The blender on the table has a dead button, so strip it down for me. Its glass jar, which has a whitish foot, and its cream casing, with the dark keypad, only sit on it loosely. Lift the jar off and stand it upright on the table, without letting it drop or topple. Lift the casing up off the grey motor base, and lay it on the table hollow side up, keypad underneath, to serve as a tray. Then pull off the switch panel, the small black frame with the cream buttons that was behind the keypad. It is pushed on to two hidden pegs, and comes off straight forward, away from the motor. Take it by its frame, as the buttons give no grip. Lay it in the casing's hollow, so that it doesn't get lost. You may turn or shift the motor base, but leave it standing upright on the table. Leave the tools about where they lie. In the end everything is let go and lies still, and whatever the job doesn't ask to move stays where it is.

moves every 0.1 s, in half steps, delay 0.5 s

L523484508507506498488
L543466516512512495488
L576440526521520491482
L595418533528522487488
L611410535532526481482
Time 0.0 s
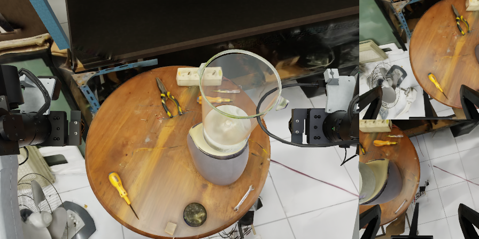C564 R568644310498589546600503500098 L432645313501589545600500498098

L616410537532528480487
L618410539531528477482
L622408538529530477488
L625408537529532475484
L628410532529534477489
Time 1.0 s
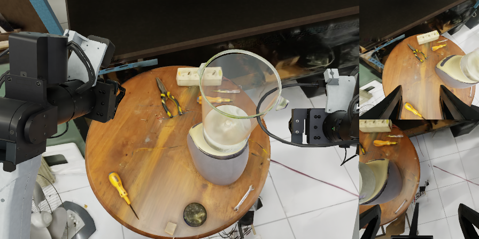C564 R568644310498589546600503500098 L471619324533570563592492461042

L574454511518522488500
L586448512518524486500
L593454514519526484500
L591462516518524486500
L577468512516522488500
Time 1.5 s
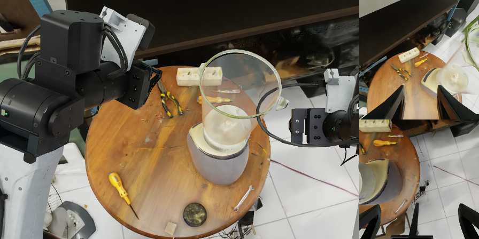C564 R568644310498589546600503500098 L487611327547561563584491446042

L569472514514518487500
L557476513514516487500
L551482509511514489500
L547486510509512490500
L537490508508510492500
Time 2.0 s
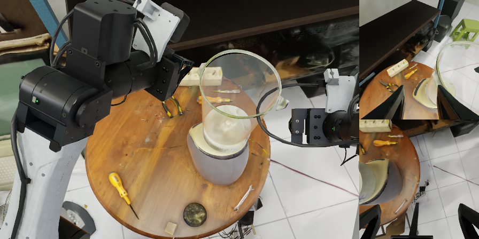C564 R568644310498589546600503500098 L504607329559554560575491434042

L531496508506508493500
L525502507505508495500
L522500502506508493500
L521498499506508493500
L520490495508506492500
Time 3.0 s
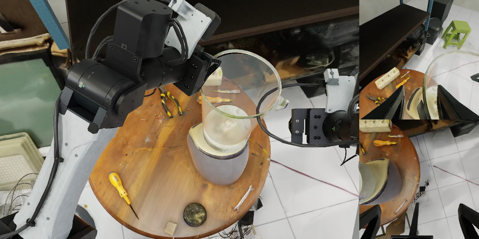C564 R568644310498589546600503500098 L514613334565552555569489428042

L504472486508504494500
L503474488508504494500
L502482492505504495500
L503492497
hold
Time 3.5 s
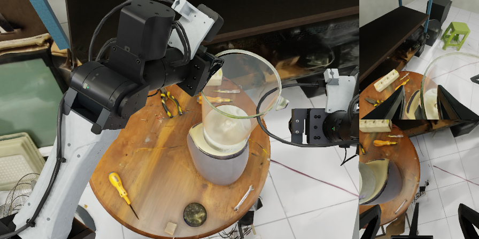C564 R568644310498589546600503500098 L515612334567550556568490428042

L501506502
L501506502
L501506502
L501506502
L501506502
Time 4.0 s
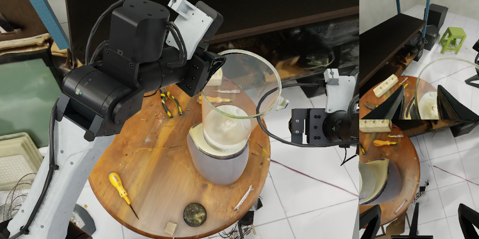C564 R568644310498589546600503500098 L516607332569545556566490426042

L501506502
L501506502
L499506502
L499506502
L499506502
L499506502
L501506502
L501506502
L499506502
L499504502
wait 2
L504516507495498505500
L509526513491498510500
L511524513491498510500
L510520511496498507500
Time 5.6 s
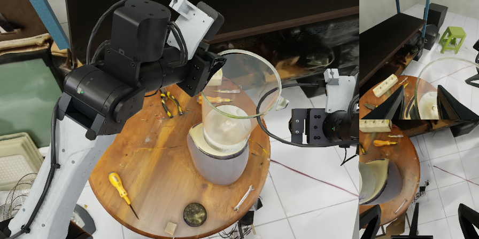C564 R568644310498589546600503500098 L516608332569546556566490426042

L505512503
L503506503501498502500
L503502505
L503496505
L506500508
L508504510
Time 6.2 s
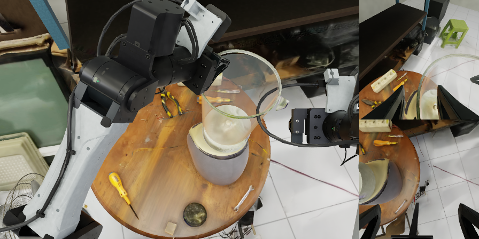C564 R568644310498589546600503500098 L518615335567553553567489426042

L506508508
L501508504
L498508501
L496510499
L496510499
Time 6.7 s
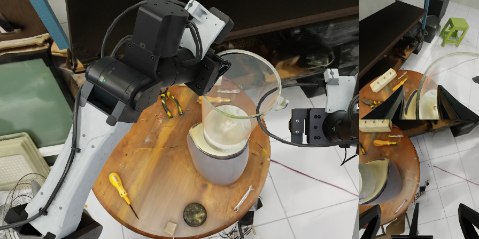C564 R568644310498589546600503500098 L520616336567552553566490426042

L496510499
L497510497
L497510497
L497510497
L497510497
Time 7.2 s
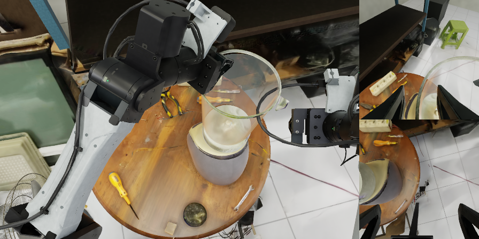C564 R568644310498589546600503500098 L521616336568551553566490426042

L497510497
L499510498
L499510498
L499510498496500501460
L499510498496500501460
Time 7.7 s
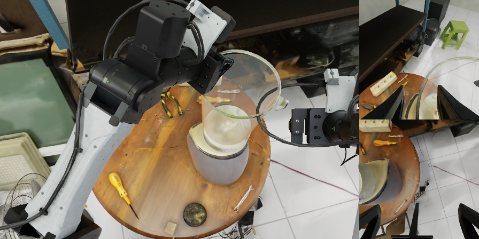C564 R568644310498589546600503500098 L521616336567550554567491426042

L497512503497500503481
L498512506498500501487
L498512506496500501487
L498512506496500501487
L496498501498500499490
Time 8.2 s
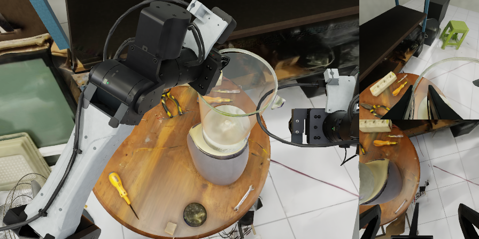C564 R568644310498589546600503500098 L520615335567551554567491426014

L492484498501500498490
L489470495501500496490
L487458493503500495490
L494460498504502493489
L501462502507502489490
L507462506509502488491
L509460506510502486492
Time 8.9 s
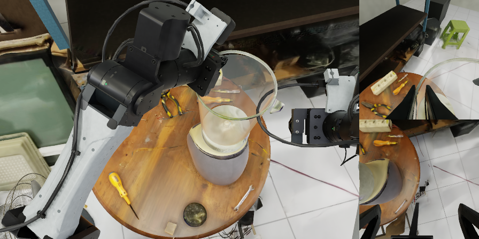C564 R568644310498589546600503500098 L519615335566552554567491426012

L509460506510502486492
L509460506510502486492
L509462506510502486492
L509462504510502486492
L512462503510502486492
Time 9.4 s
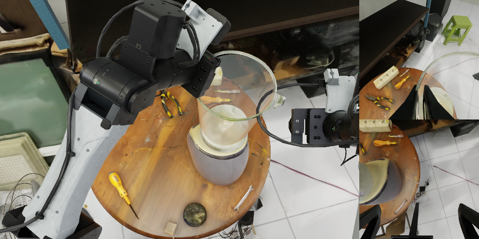C564 R568644310498589546600503500098 L517615334565555553568491427009

L512462503509502488492
L507462504511502489492
L503464503511500490492
L502466501510500492492
L499470498508500494492
L495476497507500496492
L495482497505500497492
L497488495
L495492495
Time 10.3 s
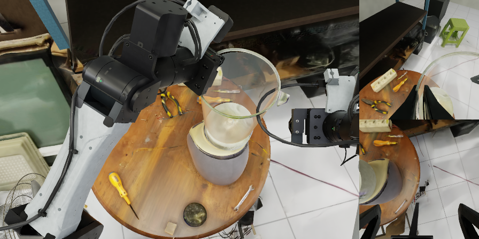C564 R568644310498589546600503500098 L519614335567552553567490426009

L495492495
L495492495
L495494495
L495494495
L495498495
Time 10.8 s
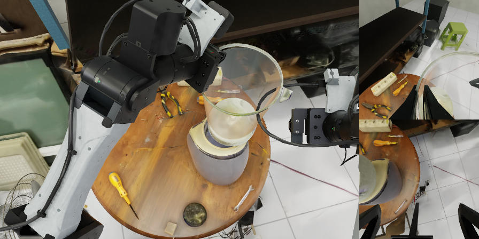C564 R568644310498589546600503500098 L519612335568549554566490426009

L497498495
L497500495
hold
L498504499
L499506502
L499508502
L501508502
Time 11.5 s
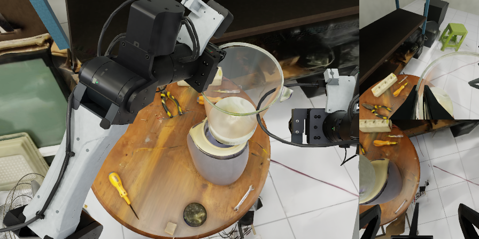C564 R568644310498589546600503500098 L519610335568549555566490426009

L501506502
L501506502
L501504502
R488502507501492498488 L483500493
R476506512501484498488 L463496482499502504492
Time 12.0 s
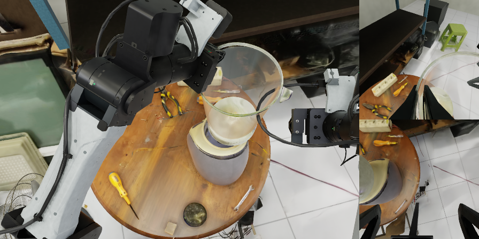C564 R568644310498589546600503500098 L519610334568549555566490426009

R464510519501474496481 L438494467
R454512525499468496487 L421492454497504505492
R461514523499472496493 L437496456497506505492
R460514525499470496488 L444504454495508505492
R456514526501468496488 L446522455493510504492
R451514528501466496493 L442534454490510506492
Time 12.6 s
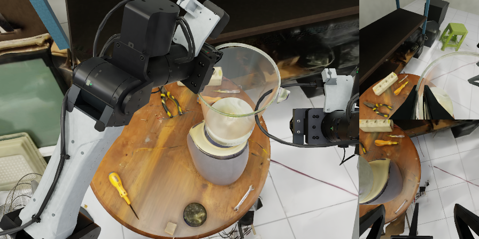C564 R566644311496588547600502504081 L515609333567549555567491426009

R444518531501464496487 L438546453490508506492
R442520530503462497487 L445550450493508502492
R442520530503462497493 L453558450494510500492
R442520530503464497488 L463564459496512499492
R442522530503464497488 L473568468501512498492
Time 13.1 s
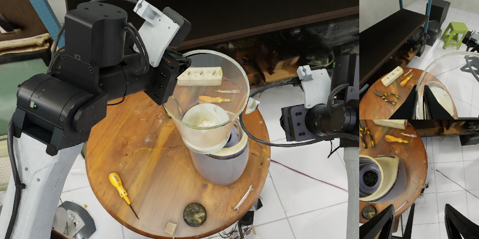C564 R559646315491589545598499522064 L499607325566550556568492427009

R443522528503466497493 L479572476502512499492
R445528527502466499491 L483578479501510498492
R445530529502468499491 L482578481501510496492
R447532527502470499495 L486576484501510496492
R448536526502472499500 L488578484501510496492
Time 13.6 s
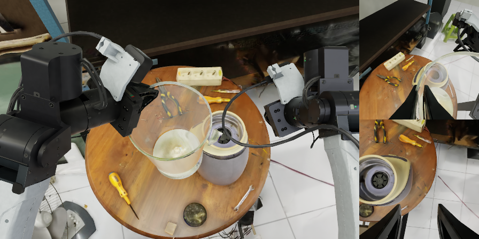C564 R549650320485589543591495542041 L486617315565553554568491427009

R450540524502472499500 L490582485499510496492
R457538522502476499500 L493574486499508496492
R464542519502480499500 L495578486497508495492
R471546515504484501500 L497582487497508495492
R479536509502488501500 L498566491497508495492
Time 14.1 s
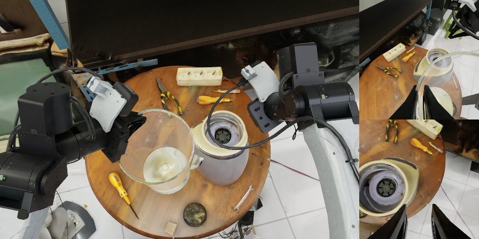C564 R541655325480589540582492557032 L480633310565553555568492427009

R484520506503492503500 L498570491495508495492
R484500506505492503500 L499568489497508495492
R487500503503494503500 L503558490497508495492
R486500498501494502500 L503556488495508495492
R486502496499494502500 L504550491493508494492
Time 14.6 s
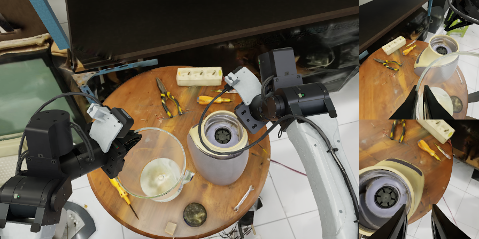C564 R537664327479590538576491564032 L476647307564553556569492428009

R488502497499494502500 L504550491493506494492
R493502496 L506550491493506494492
L508546492493508494492
L510542494493508494492
L510538494491508494492
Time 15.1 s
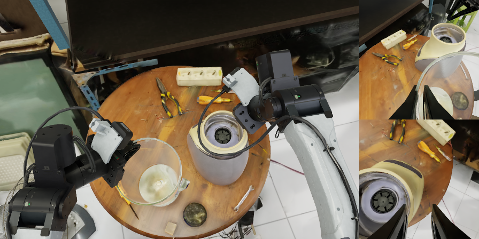C564 R535664328478589540575489565032 L474656306564552557569494428009

L510530492493508494492
L511530490491508496492
L509532490491508496492
L509536490491508496492
L509538490491508496492
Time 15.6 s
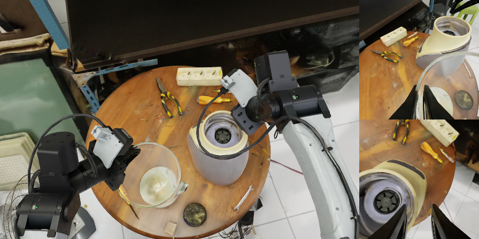C564 R535665328477589539574490567032 L473662306564551557569494428009

L509532490489506495492
L509524490491506494492
L509522490491506494492
L509524490489506495492
L509524490487506494492
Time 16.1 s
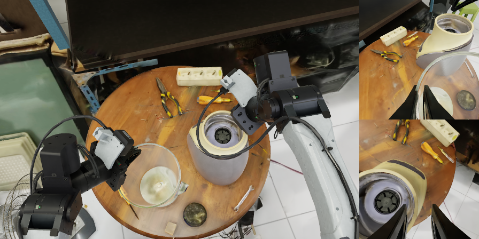C564 R535665328477589539574490567032 L473665306564551557569494428009

L509524490487506494492
L506522491488504497492
L503522490490502499492
L500522492490500499492
L500520492489500501492
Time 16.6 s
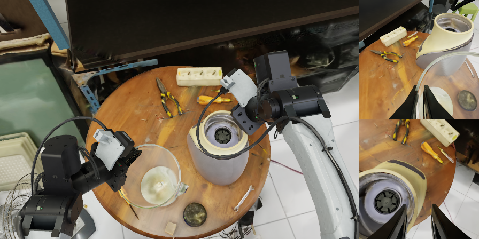C564 R535665328477589539574490567032 L474665306565550557568494427009

L498520493491500502492
L498520493491498502492
L498516493493498502492
R502508501500502500500 L508518502490500506492
R502518499500504500500 L517520515487498511492
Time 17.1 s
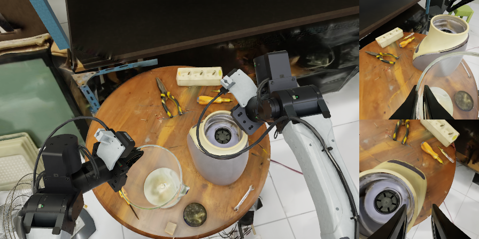C564 R535665328477589539574490567032 L475665305568549555566492425009

R502526499 L521516522488498515492
R502528501 L520514528487496517492
R501522504 L506512522492492514492
R500520506504504501500 L498508516495492511492
R502512509504504501500 L493508511498492508533
R502504509504504501500 L491508510498492508533
R502498509504504501500 L492506508500492508524
